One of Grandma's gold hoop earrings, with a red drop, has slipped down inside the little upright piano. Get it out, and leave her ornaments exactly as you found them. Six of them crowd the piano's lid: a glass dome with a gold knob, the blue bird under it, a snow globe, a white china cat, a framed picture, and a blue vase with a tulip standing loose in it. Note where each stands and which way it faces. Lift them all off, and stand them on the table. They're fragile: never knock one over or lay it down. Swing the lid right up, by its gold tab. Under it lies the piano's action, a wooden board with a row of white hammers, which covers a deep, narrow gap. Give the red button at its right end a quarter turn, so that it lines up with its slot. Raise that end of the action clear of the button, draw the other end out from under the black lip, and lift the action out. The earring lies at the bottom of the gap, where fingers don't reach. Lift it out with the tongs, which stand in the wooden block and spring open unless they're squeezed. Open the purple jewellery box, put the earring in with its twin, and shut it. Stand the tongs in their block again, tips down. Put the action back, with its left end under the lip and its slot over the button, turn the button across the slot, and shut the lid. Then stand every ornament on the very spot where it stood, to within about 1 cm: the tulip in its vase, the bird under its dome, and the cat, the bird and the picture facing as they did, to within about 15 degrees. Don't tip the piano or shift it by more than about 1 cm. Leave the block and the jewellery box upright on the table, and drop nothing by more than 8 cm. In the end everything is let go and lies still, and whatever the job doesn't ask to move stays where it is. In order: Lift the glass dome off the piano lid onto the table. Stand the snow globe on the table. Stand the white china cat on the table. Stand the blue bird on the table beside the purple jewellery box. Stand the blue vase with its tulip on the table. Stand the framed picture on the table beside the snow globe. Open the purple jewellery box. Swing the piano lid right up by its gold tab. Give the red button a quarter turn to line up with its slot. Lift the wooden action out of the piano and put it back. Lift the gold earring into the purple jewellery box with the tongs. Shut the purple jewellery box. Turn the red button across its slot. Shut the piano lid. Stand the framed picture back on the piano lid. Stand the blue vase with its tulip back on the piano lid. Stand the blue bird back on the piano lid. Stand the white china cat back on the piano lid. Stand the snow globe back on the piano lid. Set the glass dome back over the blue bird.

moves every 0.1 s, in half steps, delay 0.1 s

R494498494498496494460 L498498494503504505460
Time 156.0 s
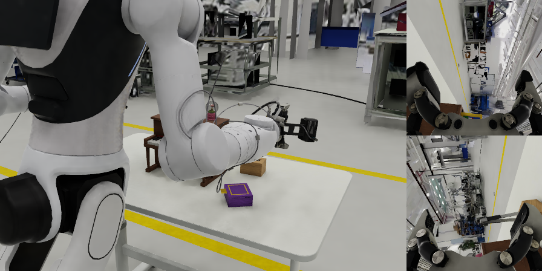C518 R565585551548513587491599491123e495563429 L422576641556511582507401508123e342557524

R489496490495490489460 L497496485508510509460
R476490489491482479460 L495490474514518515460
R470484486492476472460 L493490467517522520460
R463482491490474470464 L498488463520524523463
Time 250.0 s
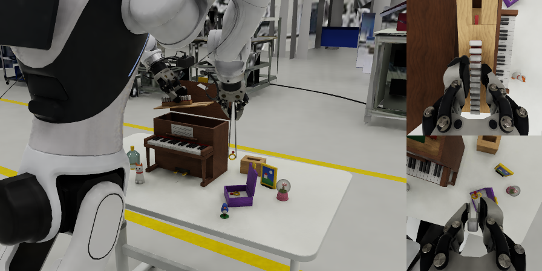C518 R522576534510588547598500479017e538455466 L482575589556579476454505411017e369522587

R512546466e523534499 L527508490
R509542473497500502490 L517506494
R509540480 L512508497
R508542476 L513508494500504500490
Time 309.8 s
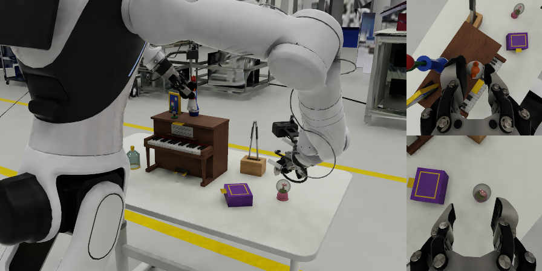C518 R559612518482567572597500524060e543515424 L492567573570571505507500400026e370534581

R521516491 L499508513
R515512493503500501500 L499506510
R514510496 L498506508
R512508497 L498506508e497510495
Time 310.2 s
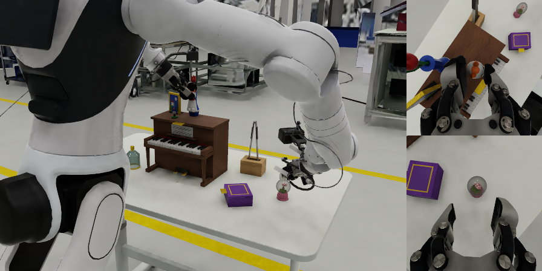C518 R564616516481566573597501525060e541520424 L492568575570571505507500400026e369534581

R508508505 L497506507
R505510508 L499508506
R502510511 L499508503
R502506506 L501504502
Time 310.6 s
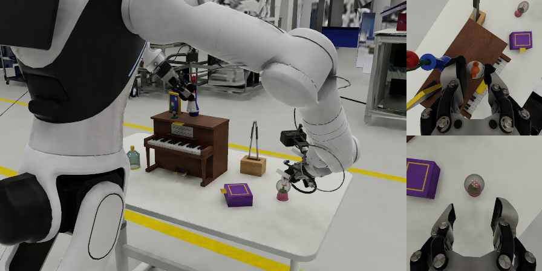C518 R565618516481565573597501525060e541523425 L491569576570571506508500400026e369535580

hold
hold
hold
R500510514502500499500 L501508502
R496520527 L501514502
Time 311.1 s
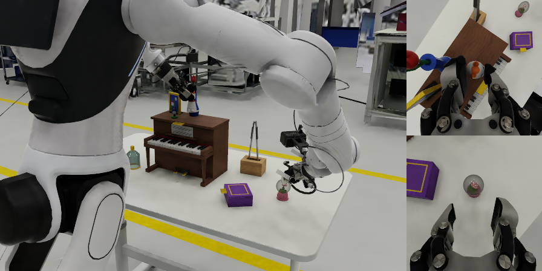C518 R565619517481565573597500525060e541525426 L491570577570571506508500400026e369535580

R485532543 L500524500
R482542552 L499528498
R486528540 L499520498
R491520530 L499518498
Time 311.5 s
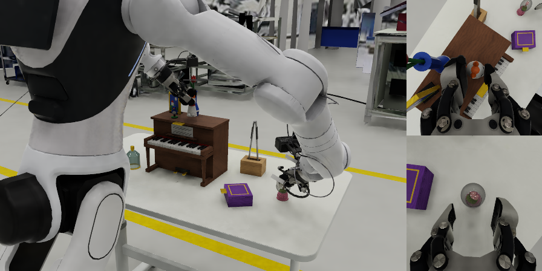C518 R563625525481565574597500525060e539532431 L491574577570571506508500400026e368536579

R496522527 L500518500
R492520524 L499518498
R495512518 L500510500
R498506508 L502506499
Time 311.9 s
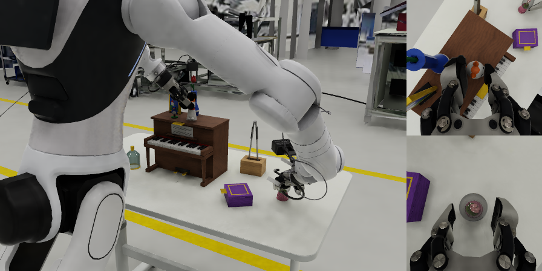C518 R561629530481565574597500525060e538537434 L491577577570571506508500400026e368537579

R498504504 L502504499
R500502500500500500470 L500502500500500500519
R500502500500500500470 L500500500500500500519
R500500500500500500481 L500500500500500500515
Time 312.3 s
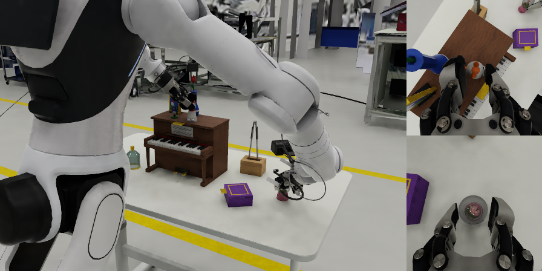C518 R561629530481565574597500525049e537538435 L491577577570571506508500400029e368537578

R500500500500500500486
R500500500500500500486
R500500500500500500486
hold
R500486500 L493494500
R500470500 L487488499
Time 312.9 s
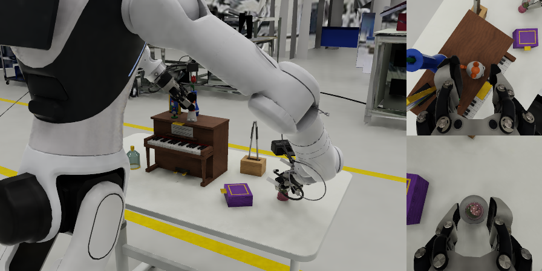C518 R561629530481565574597500525044e538537435 L491577576570571506508500400044e368537579

R497448507 L476480499
R493432512 L469474501
R492432513e504470473 L472474501
R486438519e502478477 L469482503500500500489
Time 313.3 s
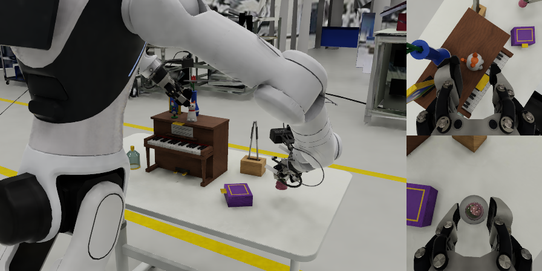C518 R560619532481565574597501524044e539532431 L487573576570571505508500400044e364535579

R479436526 L463486505499500503489
R475432531 L459488510499500503492
R484454520 L473492506
R482458524 L464502511501498502500
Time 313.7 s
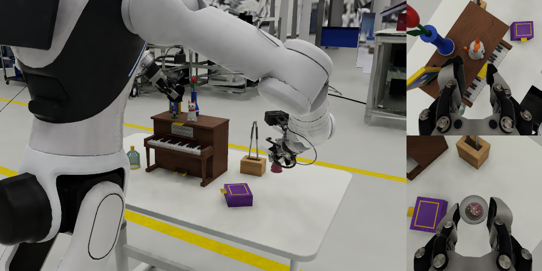C518 R556608537481565574597501524044e540527428 L480571577570572505507500400034e357532579

R476452532 L450508511500500504500
R468436542 L439510516
R480454527 L460506512
R478458529e497508499 L458512513500498504500
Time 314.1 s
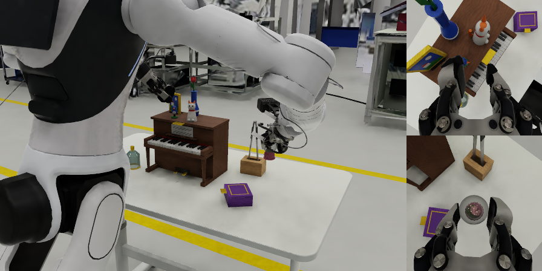C518 R550599543481565573597501524044e541525428 L471572579568573505507500400034e349529577

R472456535e495514503 L448518512
R459444548 L439524516499498506500
R471460533 L457518511
R471460536 L460518512499500503500
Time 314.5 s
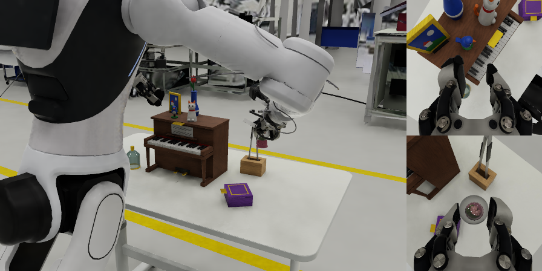C518 R545591549481566573597501524044e541527429 L462576582566575505508500400033e341525575

R466460539 L453524512499500503500
R453450549 L440532515500498507500
R468464535 L460520509
R465468534 L460522509
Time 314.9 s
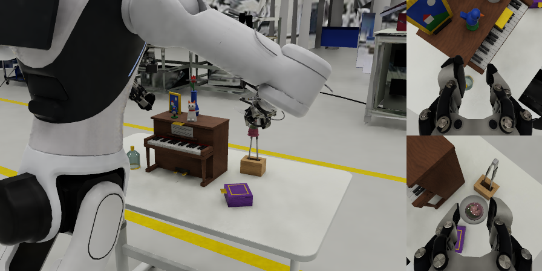C518 R538584556482565573597500524044e541530432 L453580584564576505508500400033e335520572

R459468540e488540529 L452530510499500503500
R446458549e486548538 L440540515498500508500
R465466537 L459526510499500506500
R465470537 L462526511500498504500
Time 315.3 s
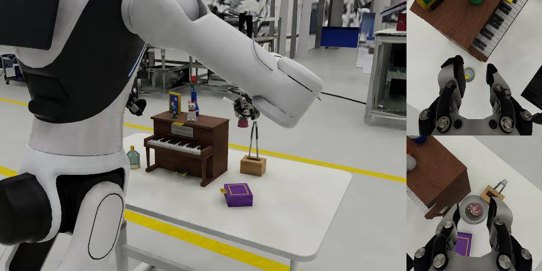C518 R530579563481566573597500524044e539537438 L445585586563578504507500400033e330516570

R458474542 L454534510500498504500
R440468551 L442542514500498507500
R459476536 L459530510
R459482536 L463532509499500506500
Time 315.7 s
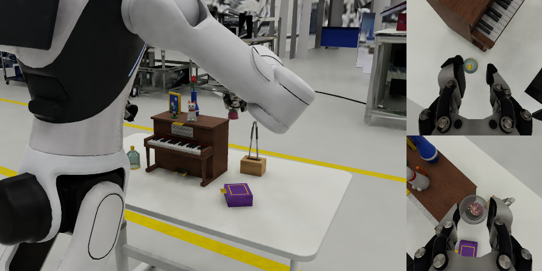C518 R522574570481565573597500524044e538542446 L436591588561579505507500400033e326513568

R455488541 L460536509
R446486542e475536550 L454540513499498506500
R458488534e476530540 L463532509
R466494529 L476528506
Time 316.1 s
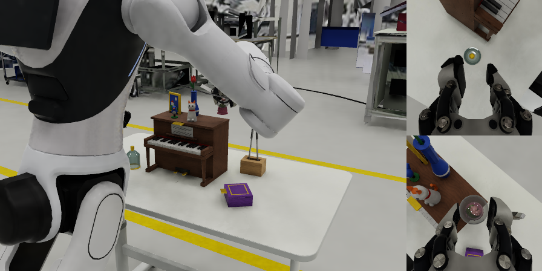C518 R514573577482565573597500525044e535547454 L430598589559581504507500400033e325511566

R475502524 L480526506499500503500
R476504518 L483524504
R481504515 L491518504
R486502511 L491516501
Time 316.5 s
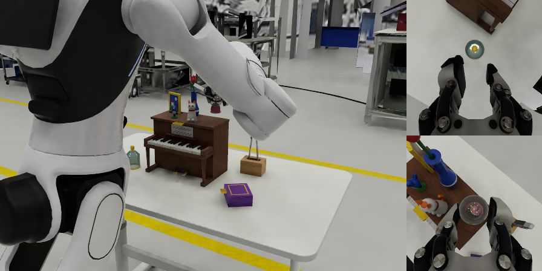C518 R509573582481565574597500525044e532550458 L426603590558582504507500400033e325511566

R489502509 L492514503501500502500
R493504507 L498514501
R496508505 L504514500
R498508504 L504516500
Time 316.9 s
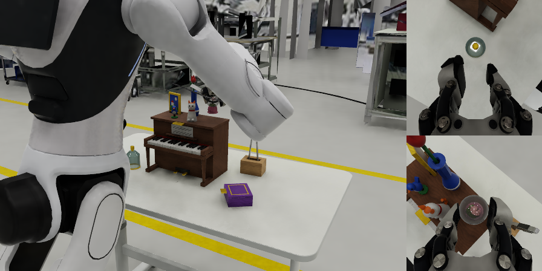C518 R507574583481565574597500525044e531551460 L425605591557582504507500400033e325512566

R498506504 L503510501
L500504500
hold
Le498508494
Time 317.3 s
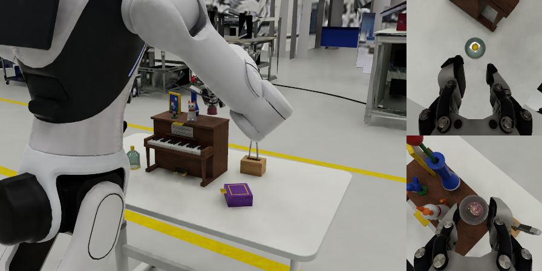C518 R506575584481565574597500525044e531551461 L426607591557582504507500400033e326514566

Le498508494
hold
hold
hold
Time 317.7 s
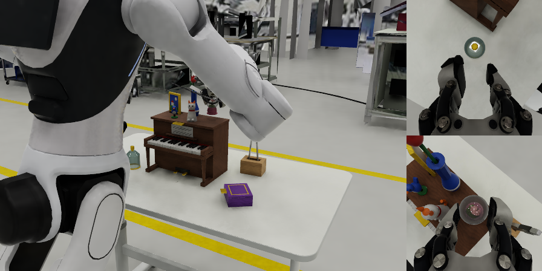C518 R506575584481565574597500525044e531551461 L426607591557582504507500400033e325514566

hold
hold
hold
hold
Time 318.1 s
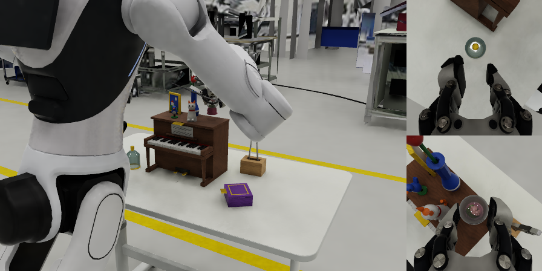C518 R506575584481565574597500525044e531551461 L426607591557582504507500400033e325515566

R502506499 L510514501
R502512499 L518526502
R502520499 L532544501
R499524498 L540556503
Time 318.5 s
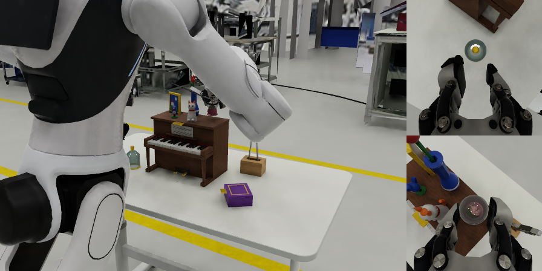C518 R507576584481564574597500524044e530551460 L428611591557582504507501400033e327518566

R496516498 L529536500
R496510498 L520524501
R498506501 L519526507
R499508498 L517524501
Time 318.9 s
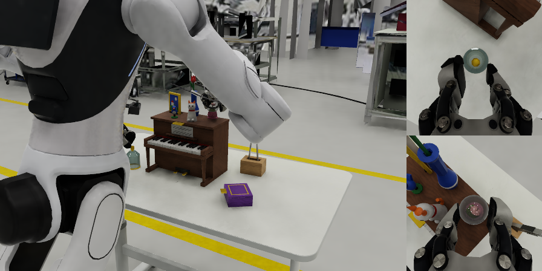C518 R507579584481565574597500524044e530552460 L433618591557582504507500400033e332526567

R497506499 L513516501
R499504498 L507508503
L504502502
hold
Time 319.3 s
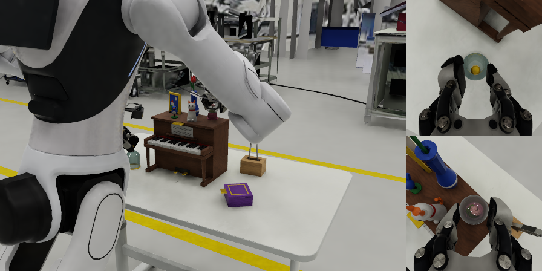C518 R507579584481565574597500524044e530552460 L435621592557582504507500400033e335529567

hold
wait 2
R499500498500500500517 L500500500500498500472
R499500498500500500517 L500500500500498500472
R500500500500500500513 L501500497498500501484
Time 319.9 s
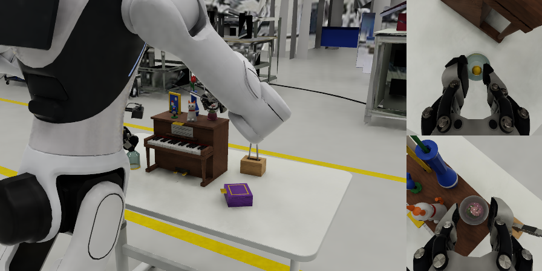C518 R507580584481565574597500525047e530552460 L435621592557582505508501400022e335529567

L501500497498500501492
L502500499500500500492
L500500500500500500492
hold
